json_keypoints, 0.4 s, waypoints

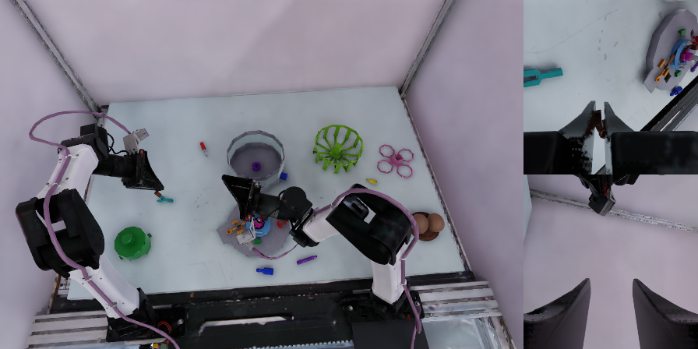R 305 78 192, 26 96 10, -32 -1 95, 36. L 354 281 116, 21 -64 -74, -26 -77 59, 5. Camera -91 5 923, 49 -2 -87, -7 -100 -1
{"right": {"points": [273.3, -37.5, 179.4, 313.8, 78.0, 165.6, 295.7, 77.2, 218.3]}, "left": {"points": [328.0, 358.1, 204.2, 350.5, 271.8, 122.9, 357.0, 290.7, 108.4]}}

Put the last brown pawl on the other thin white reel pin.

{"right": {"points": [273.3, -37.5, 179.5, 313.8, 78.0, 165.7, 295.8, 77.2, 218.3]}, "left": {"points": [343.8, 281.3, 217.5, 349.1, 166.9, 180.3, 350.4, 174.6, 161.9]}}
